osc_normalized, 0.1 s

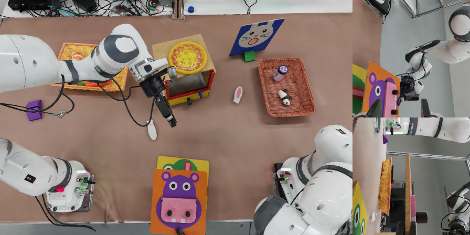R -223 21 95, 78 60 16, -20 0 98, 6. L 143 39 349, -78 -47 -42, -47 0 88, 44. Camera -98 23 1034, 35 0 -94, -1 -100 -1

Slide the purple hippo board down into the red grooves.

[0.076, -0.011, 0.041, -0.001, -0.049, 0.001, 1.00, 0.000, 0.000, 0.000, 0.000, 0.000, 0.000, -0.06]
